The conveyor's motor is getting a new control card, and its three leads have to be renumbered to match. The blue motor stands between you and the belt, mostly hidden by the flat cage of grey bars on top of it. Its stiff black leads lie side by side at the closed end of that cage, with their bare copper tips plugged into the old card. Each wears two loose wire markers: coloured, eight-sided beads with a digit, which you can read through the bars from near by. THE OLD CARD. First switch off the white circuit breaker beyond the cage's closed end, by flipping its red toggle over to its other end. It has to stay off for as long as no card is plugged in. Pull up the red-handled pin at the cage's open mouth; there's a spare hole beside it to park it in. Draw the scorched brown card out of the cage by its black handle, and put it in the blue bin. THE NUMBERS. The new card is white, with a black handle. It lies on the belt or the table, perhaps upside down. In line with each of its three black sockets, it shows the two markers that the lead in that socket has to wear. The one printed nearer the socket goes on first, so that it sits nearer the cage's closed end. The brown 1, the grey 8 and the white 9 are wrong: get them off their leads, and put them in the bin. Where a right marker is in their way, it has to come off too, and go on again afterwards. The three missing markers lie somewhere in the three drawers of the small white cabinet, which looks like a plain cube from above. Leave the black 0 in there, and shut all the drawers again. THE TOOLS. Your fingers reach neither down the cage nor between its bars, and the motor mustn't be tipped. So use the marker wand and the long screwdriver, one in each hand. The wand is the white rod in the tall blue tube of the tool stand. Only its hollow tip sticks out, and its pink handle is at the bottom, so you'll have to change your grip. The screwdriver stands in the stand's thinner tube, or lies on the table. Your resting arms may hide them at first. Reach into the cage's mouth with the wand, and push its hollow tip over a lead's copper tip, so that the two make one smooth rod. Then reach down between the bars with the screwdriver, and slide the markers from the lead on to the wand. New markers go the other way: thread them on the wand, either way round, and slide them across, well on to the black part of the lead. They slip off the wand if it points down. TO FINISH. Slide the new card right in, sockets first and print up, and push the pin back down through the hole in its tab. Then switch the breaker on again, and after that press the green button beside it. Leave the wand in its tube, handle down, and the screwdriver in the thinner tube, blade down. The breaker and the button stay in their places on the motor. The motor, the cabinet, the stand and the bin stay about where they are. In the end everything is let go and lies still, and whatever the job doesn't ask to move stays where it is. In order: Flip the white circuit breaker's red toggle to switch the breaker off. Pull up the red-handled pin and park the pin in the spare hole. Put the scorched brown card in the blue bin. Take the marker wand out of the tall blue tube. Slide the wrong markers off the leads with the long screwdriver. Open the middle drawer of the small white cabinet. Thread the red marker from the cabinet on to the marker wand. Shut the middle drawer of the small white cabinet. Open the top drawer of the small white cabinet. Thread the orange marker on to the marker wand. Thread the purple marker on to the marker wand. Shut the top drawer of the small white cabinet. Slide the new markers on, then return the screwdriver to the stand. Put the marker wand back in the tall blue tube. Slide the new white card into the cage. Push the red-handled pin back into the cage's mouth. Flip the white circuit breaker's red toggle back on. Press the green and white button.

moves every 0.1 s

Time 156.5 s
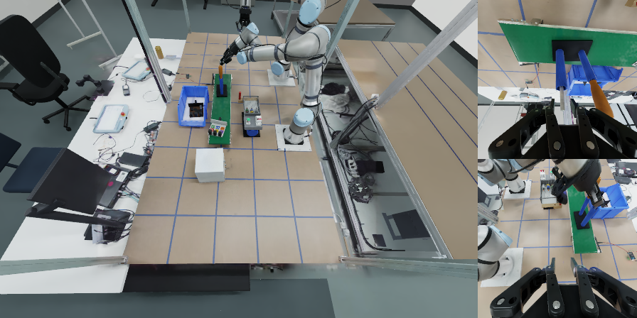C561 R518669622499590457400501504037 L473685562429570494508500400038

L497505500
L496505500
L496505500
L496506500
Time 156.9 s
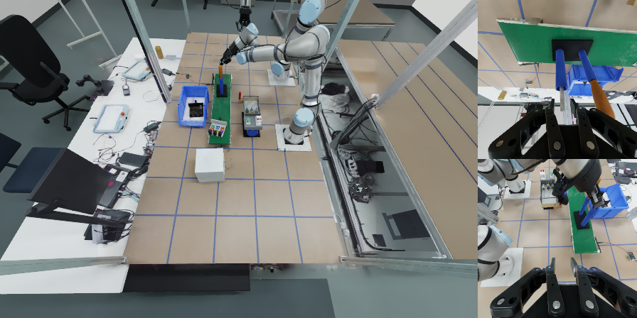C561 R518669622499590457400501504037 L472686562429570494508500400038

L496506500
L497506500
L497505500
L498504501
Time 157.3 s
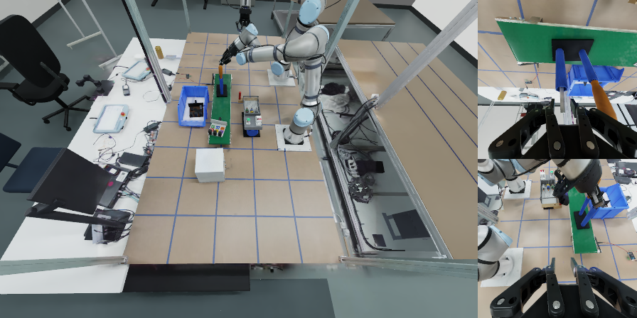C561 R518669622499590457400501504037 L472687562429570494508500400038

L498504501
L499503501500500499462
L499503501500500499462
L499503500500500499462
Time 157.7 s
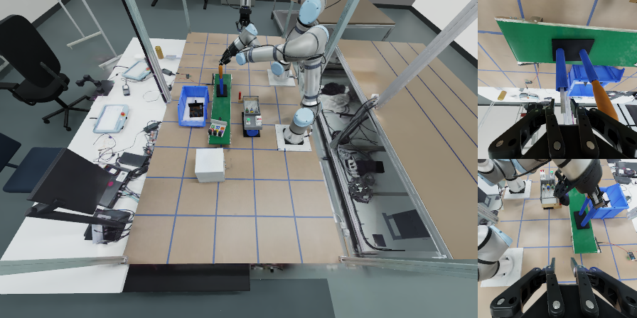C561 R518669622499590457400501504037 L471687562429571495508500400031

L500502500
L500502500500500500476
L500501500500500500489
L500501500500500500489
L500501500500500500489
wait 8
L501491500
L501482500
